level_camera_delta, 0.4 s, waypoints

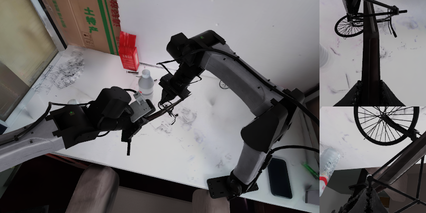R 45 480 289, -46 85 -26, 75 21 -63, 2. L -18 505 228, 62 70 36, 50 0 -87, 20. Camera 678, 6 87 49, 100 -7 0

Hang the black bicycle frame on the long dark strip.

R494503505503500502498 L500500500500500500480
